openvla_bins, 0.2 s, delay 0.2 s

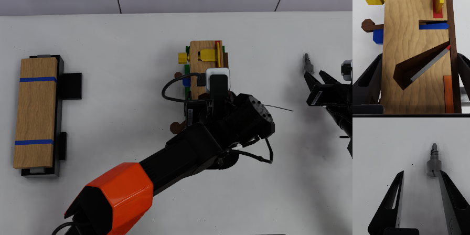R 324 -100 930, -27 -67 69, 94 -4 33, 40. L 71 -46 821, -1 -53 85, 100 -1 1, 80. Camera 913, 0 -30 -95

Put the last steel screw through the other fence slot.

130 131 130 129 142 126 107 128 128 128 128 128 128 107
